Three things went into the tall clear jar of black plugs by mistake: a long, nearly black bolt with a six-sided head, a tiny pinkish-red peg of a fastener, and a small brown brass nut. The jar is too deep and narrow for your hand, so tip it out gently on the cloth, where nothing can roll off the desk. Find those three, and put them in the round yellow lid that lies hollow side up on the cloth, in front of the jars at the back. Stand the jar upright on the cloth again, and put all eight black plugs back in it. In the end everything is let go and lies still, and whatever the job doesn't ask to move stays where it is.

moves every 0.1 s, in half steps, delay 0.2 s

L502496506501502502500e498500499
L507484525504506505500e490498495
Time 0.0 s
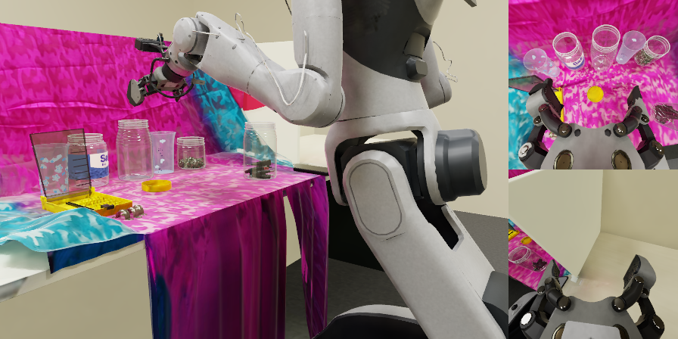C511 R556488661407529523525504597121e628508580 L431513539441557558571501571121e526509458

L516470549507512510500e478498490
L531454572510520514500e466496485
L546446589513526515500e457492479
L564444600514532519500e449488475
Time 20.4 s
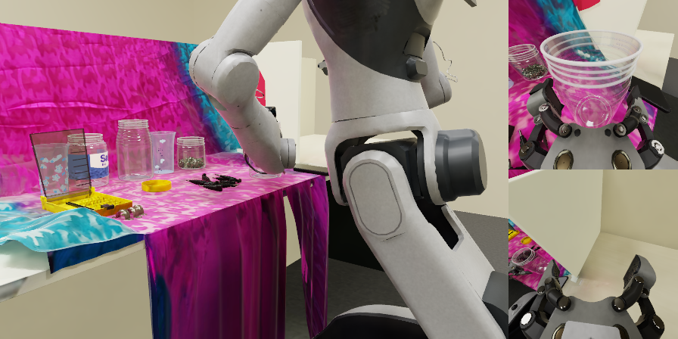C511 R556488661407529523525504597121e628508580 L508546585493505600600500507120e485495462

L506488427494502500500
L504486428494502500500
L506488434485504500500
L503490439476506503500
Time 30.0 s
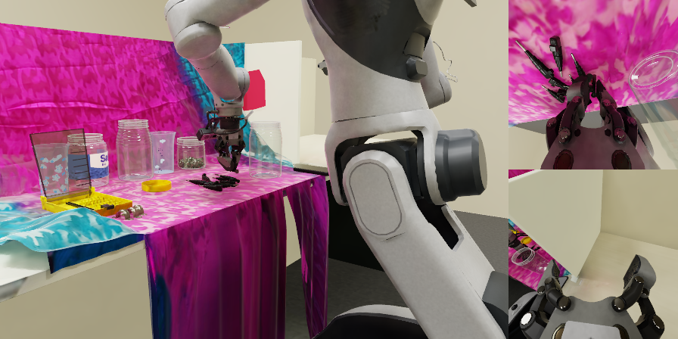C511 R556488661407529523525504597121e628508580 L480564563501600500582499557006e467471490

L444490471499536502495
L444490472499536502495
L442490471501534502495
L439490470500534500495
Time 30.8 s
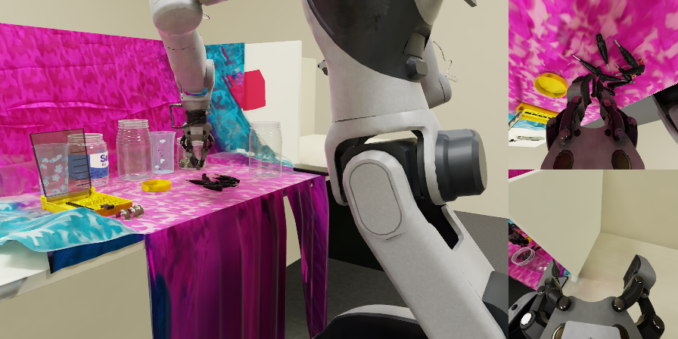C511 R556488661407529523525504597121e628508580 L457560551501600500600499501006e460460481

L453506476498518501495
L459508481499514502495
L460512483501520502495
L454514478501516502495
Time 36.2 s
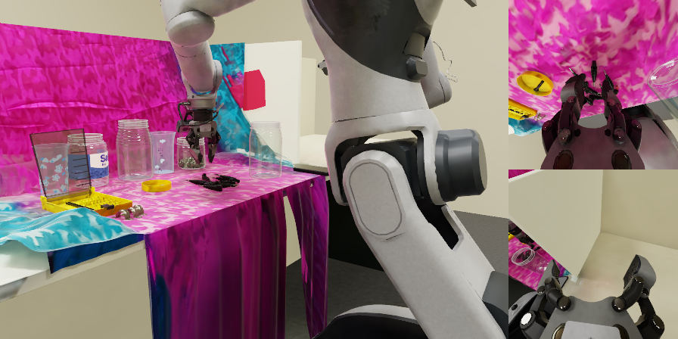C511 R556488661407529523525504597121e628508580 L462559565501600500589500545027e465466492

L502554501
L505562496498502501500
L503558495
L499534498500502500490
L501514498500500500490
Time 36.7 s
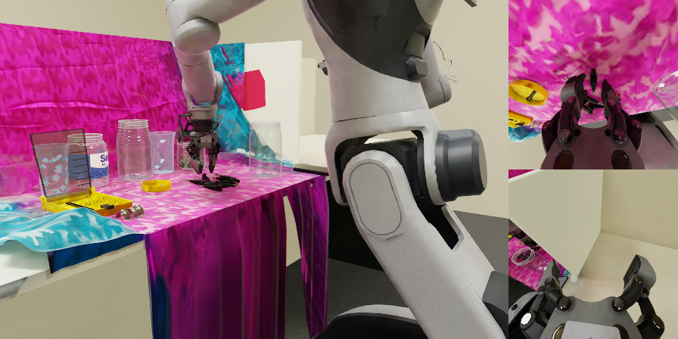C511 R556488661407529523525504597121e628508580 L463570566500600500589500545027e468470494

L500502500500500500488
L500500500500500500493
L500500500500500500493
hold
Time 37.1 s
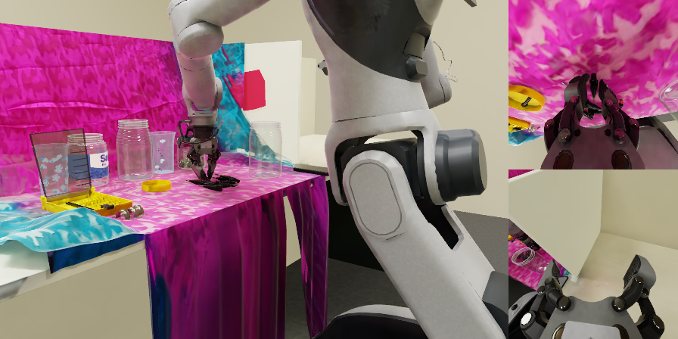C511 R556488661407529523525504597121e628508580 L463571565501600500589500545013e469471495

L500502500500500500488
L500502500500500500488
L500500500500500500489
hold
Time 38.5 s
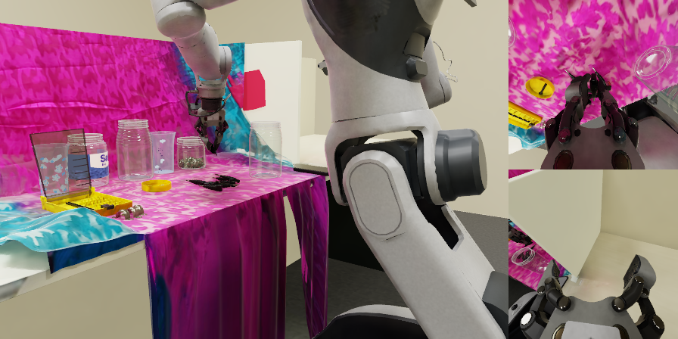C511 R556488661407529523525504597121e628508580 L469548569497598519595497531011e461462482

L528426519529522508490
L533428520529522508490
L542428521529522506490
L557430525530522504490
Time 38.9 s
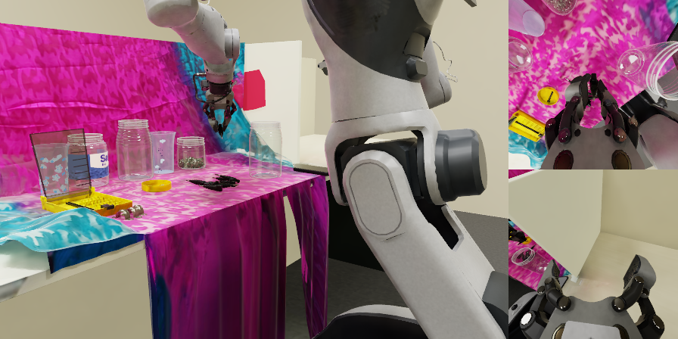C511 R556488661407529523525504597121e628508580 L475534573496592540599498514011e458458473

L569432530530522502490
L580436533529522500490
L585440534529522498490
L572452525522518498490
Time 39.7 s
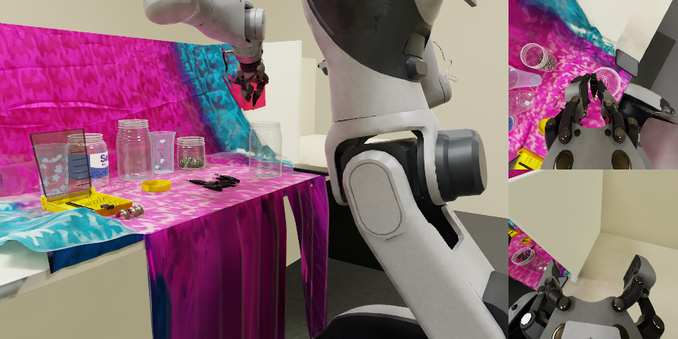C511 R556488661407529523525504597121e628508580 L500511584510571569599499487011e458458469

hold
hold
hold
L514504506
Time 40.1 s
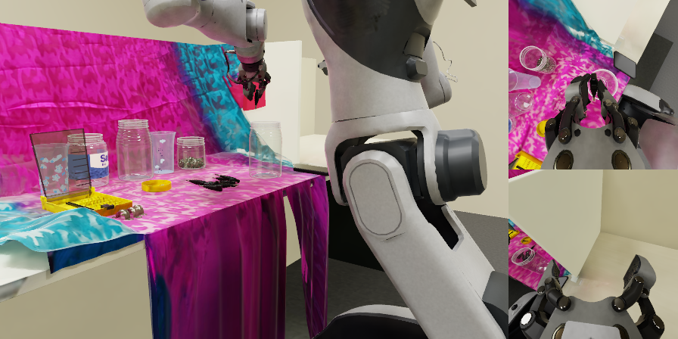C511 R556488661407529523525504597121e628508580 L501511584511571570599499486011e459459470

L531512514
L546536514
L545556512
L528568504
L511570501
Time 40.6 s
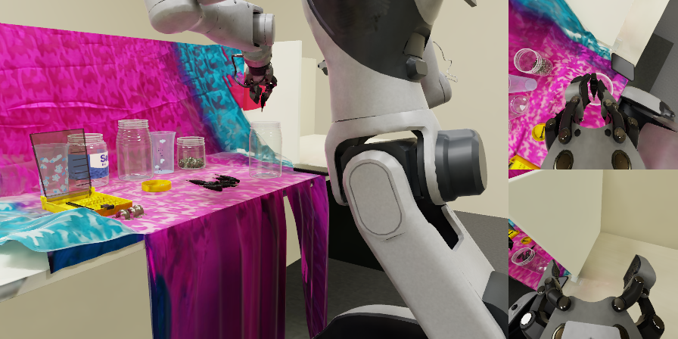C511 R556488661407529523525504597121e628508580 L507515587510570571599499487011e460462473

L499564498
L501552498
L503530497498500501514
L504512499498500501511
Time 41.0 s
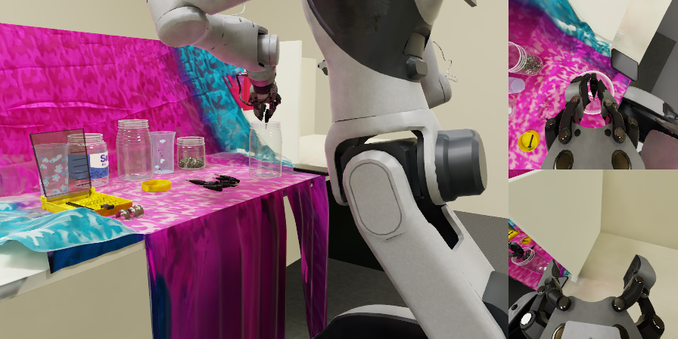C511 R556488661407529523525504597121e628508580 L509528588510570570599499486011e462467476

L502502499500500500508
hold
hold
hold
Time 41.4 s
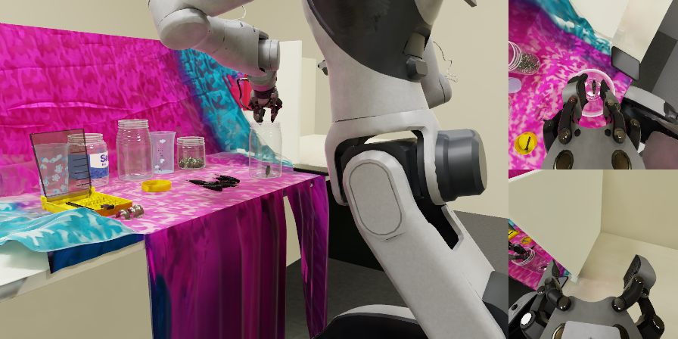C511 R556488661407529523525504597121e628508580 L509529588510571570599499486021e462468476

L496480493
L490456486
L472456468494490502500
L461472451488480501500
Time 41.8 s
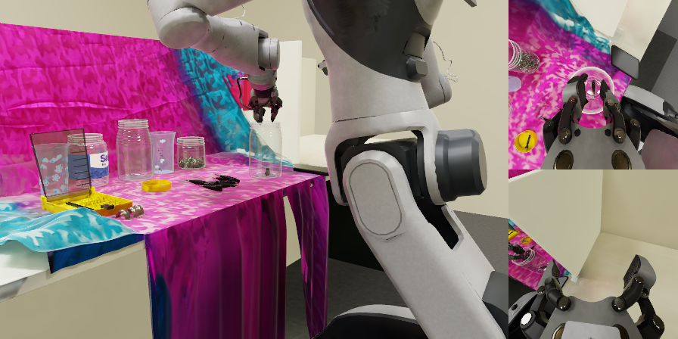C511 R556488661407529523525504597121e628508580 L509527586511571569599499486021e462467474

L471486458492484500500
L472496460492484500500
L464510448487478499500
L472508460489482499500
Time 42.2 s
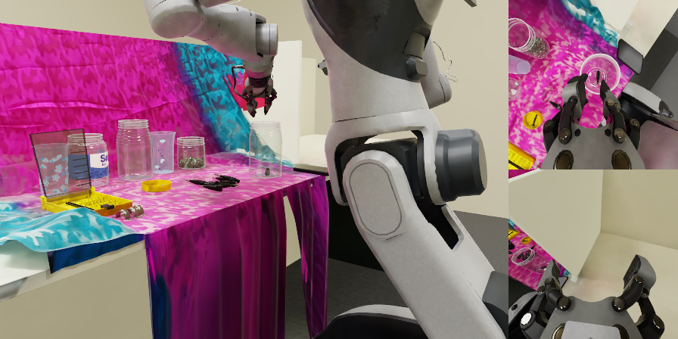C511 R556488661407529523525504597121e628508580 L502523576501577564600499500021e460463468

L473514458487482498500
L469522449484476496500
L477516465491482498500
L480520466491482496500e508514479
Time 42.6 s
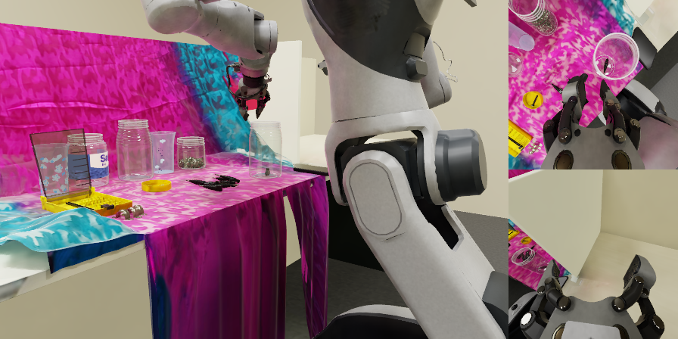C511 R556488661407529523525504597121e628508580 L496526568494582557599498513021e460462464

L473530456486476494500e509518474
L470540453483472490500
L470542454483470490500
L471544456485470490500
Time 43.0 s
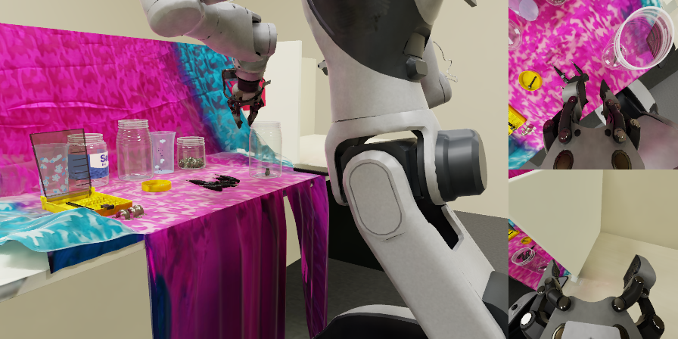C511 R556488661407529523525504597121e628508580 L490532559488587548596497529021e461464459

L471546458485470490500
L469548459485470490505
L472546460485472490505
L469546459483470492505e522534481
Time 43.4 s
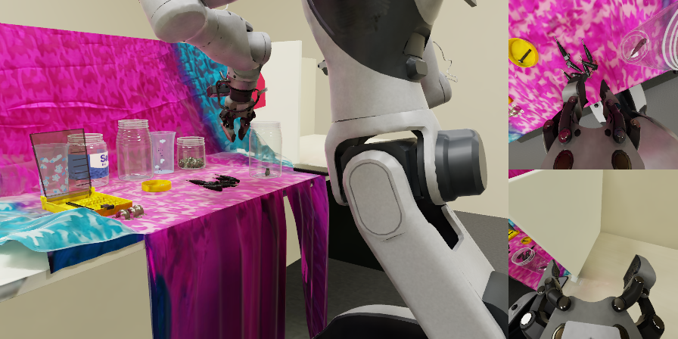C511 R556488661407529523525504597121e628508580 L484542549486593533585495552023e464469456

L472544460485472492500e540560474
L487528477491482492500
L490524480494484493500
L486522481492482494500
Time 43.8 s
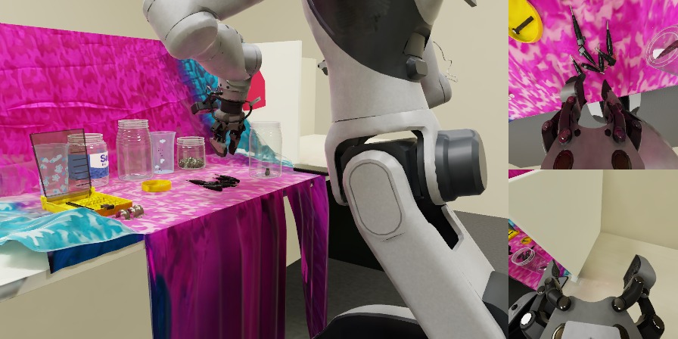C511 R556488661407529523525504597121e628508580 L479550541485597521575497566027e468475453

L488526479492482494500
L490520486494488495500
L492516488494490495500
L493512490497492497500
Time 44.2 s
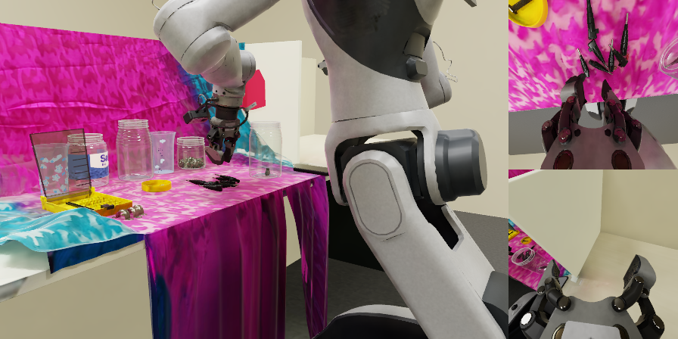C511 R556488661407529523525504597121e628508580 L476555537487598515568498574027e473481450

L493510492497492497500
L493510492497492497500
L494508493498492499500
L495510491497494497500
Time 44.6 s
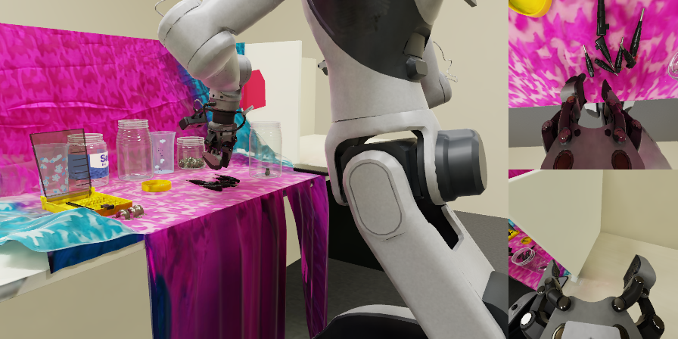C511 R556488661407529523525504597121e628508580 L475557534488599511563499577027e475483450

L499508496497496497500
L498502499
hold
hold
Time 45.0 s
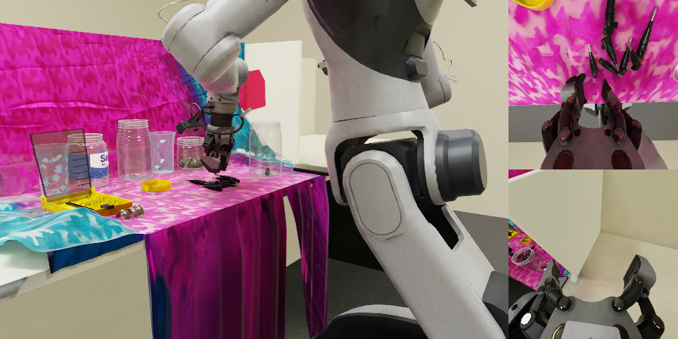C511 R556488661407529523525504597121e628508580 L474559533489599508561500580027e477485449

hold
L499522502
L499546502
L503552497499502498500
L503544497
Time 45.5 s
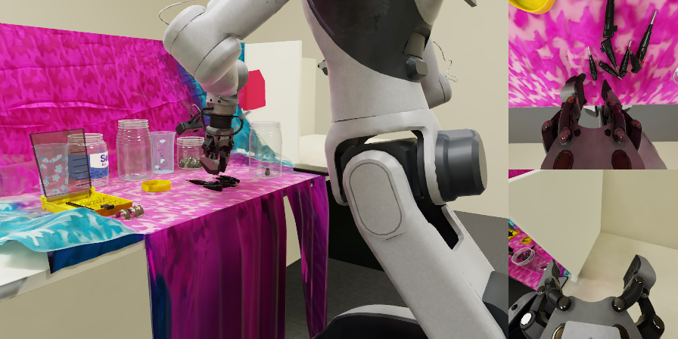C511 R556488661407529523525504597121e628508580 L473562534489599509561500579027e478486450

L500532500
L502526499
L500514500500500500490e520518498
L502506499500500500490e520516496
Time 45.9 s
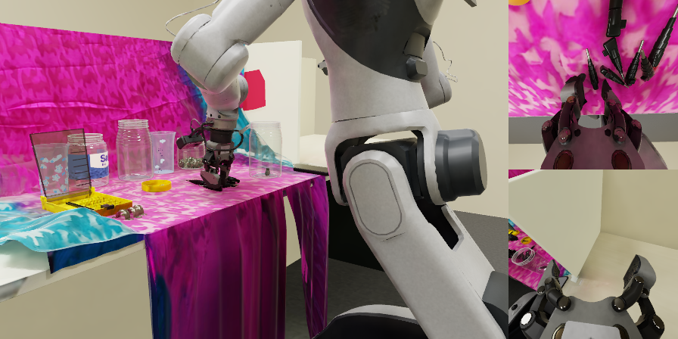C511 R556488661407529523525504597121e628508580 L474570533489599509562500579027e481490451

L502502501502498499488
L502502499500500500493
L500500500500500500493
L501500502
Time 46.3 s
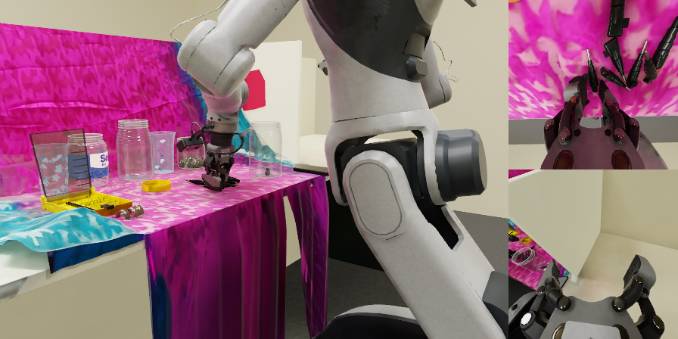C511 R556488661407529523525504597121e628508580 L474571533489599509561500579015e483492450

L501500502500500500488
L500500500500500500488e508506500
L500500500500500500489e508506498
L502502499501500498490
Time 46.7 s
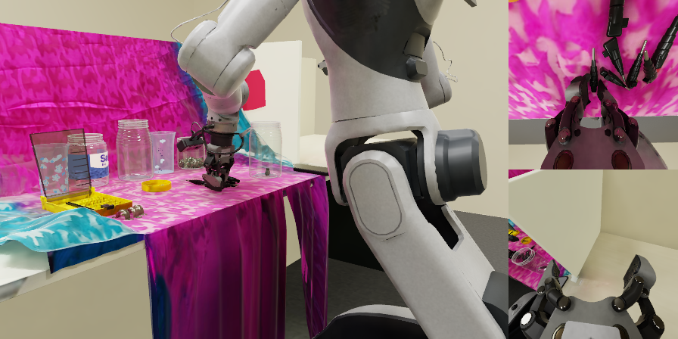C511 R556488661407529523525504597121e628508580 L474571533489599509562500579011e483492450

L500502500500500500490
L498476499
L502452499
L506428519507512504490
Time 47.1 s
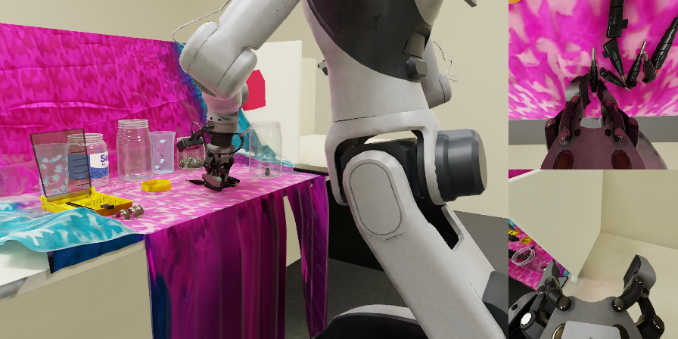C511 R556488661407529523525504597121e628508580 L474571533489599508561500579011e484492450

L513418532512522507490
L524430539515528510490
L525448543518530511490
L529458542517530510490
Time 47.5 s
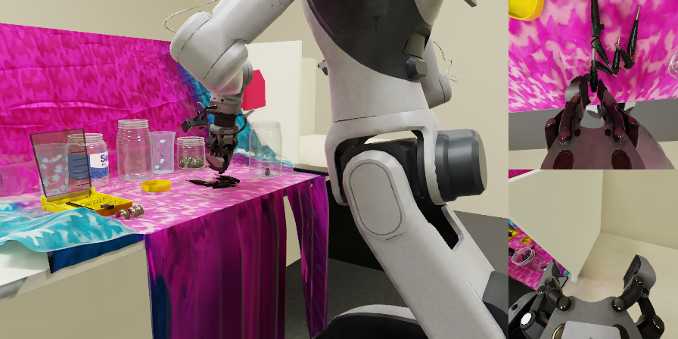C511 R556488661407529523525504597121e628508580 L477555538487598516570498571011e480488449

L527456542515530510490
L527456542516530512490
L529456544518530511490
L531456543517530510490
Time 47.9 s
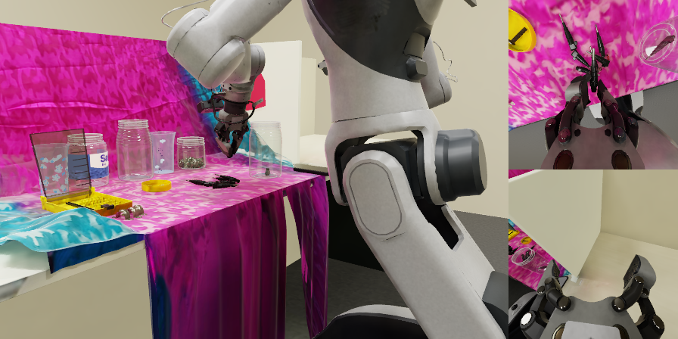C511 R556488661407529523525504597121e628508580 L482547547485594531584496554011e478487450

L529456544515530510490
L530454546517530510490
L530454547519530509490
L533454551519530507490
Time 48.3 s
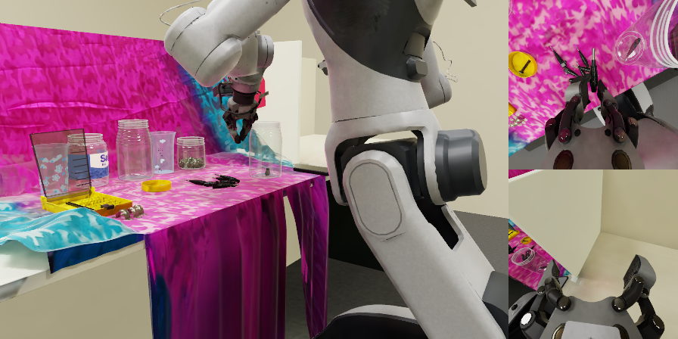C511 R556488661407529523525504597121e628508580 L489538556487588545594497534011e477486452

L536454554518530505490e486492523
L539452557518530505490e486494529
L540450559520530505490
L541450563519530501490
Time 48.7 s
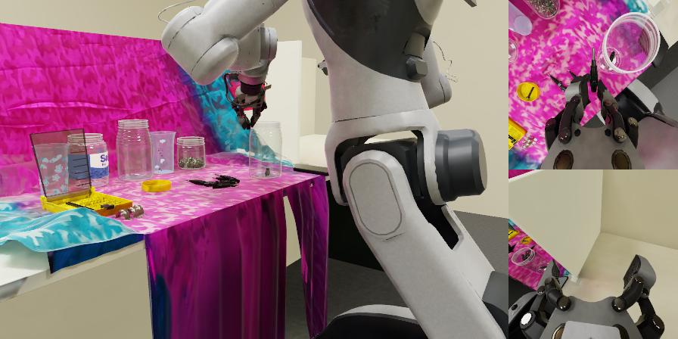C511 R556488661407529523525504597121e628508580 L496529567494581558599498512011e475486455

L539452564519530501490
L529456556517524501490
L525464545515520500490
L512478526509510502490
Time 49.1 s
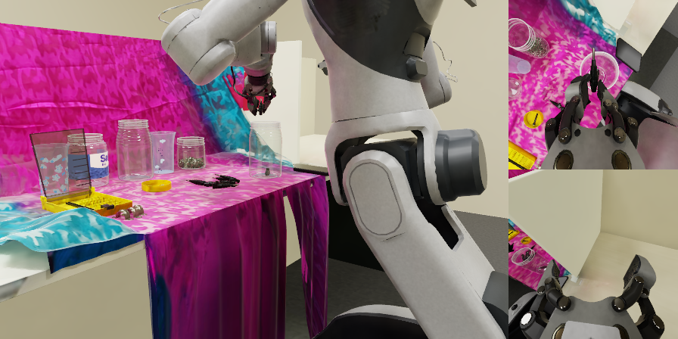C511 R556488661407529523525504597121e628508580 L505521578506574567600498493011e474486461

L499492511
L497498503
hold
hold
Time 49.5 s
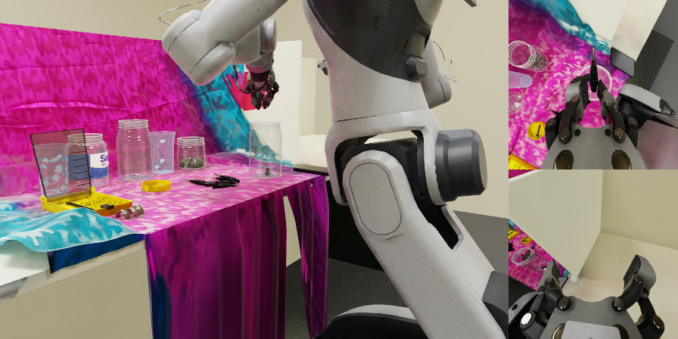C511 R556488661407529523525504597121e628508580 L507517583510571570599499486011e474486464

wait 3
L505508511
L512518521
L513540515
L506556505
L503558497
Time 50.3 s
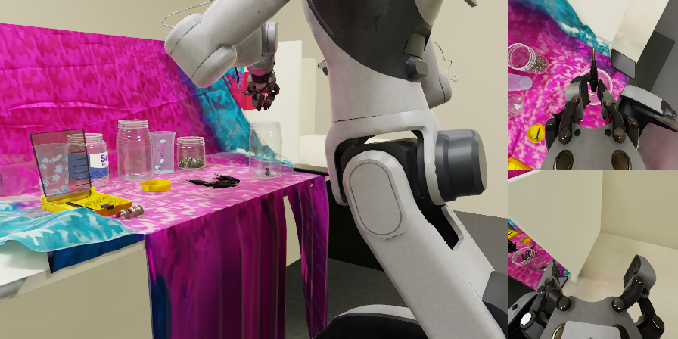C511 R556488661407529523525504597121e628508580 L508519586510570570599500486011e475487466

L503548495
L503526497498500499514
L503512497498500499511
L504502499500500500508
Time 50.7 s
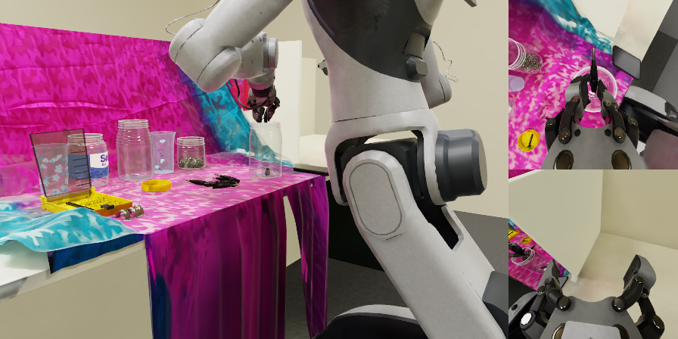C511 R556488661407529523525504597121e628508580 L508528586510571570599500486012e477489465

hold
hold
L504502499
L494478493
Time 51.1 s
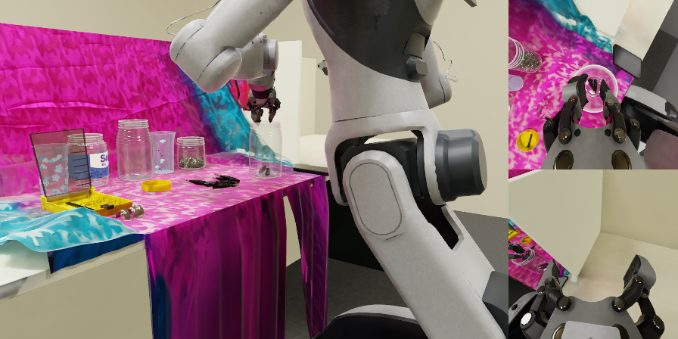C511 R556488661407529523525504597121e628508580 L508529586510571570599500486021e477489465

L485452490498498499500
L455458480492490500500
L435476471486482502500
L444492472488484503500
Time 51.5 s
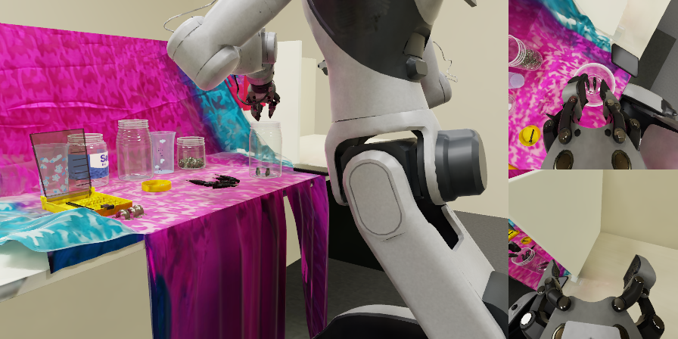C511 R556488661407529523525504597121e628508580 L507525584510573568599498488021e475488465

L449498475488484501500
L441512467481478499500
L447510476486482502500
L450516477485482500500
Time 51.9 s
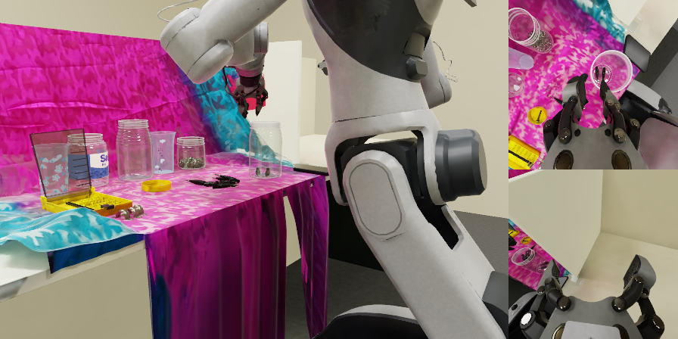C511 R556488661407529523525504597121e628508580 L494525576500581559600497503021e473485463

L444526471480476497500
L455518480487482498500
L461524480486482496500e485480504
L453536474479476493500e482478511
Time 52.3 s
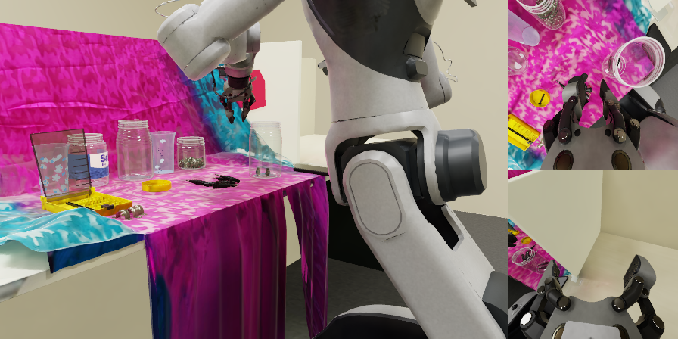C511 R556488661407529523525504597121e628508580 L485529571495587549599497516021e471483463

L444546471476474495500
L451548475477474492500
L455550475478474490505
L455550475478474490505e488484522
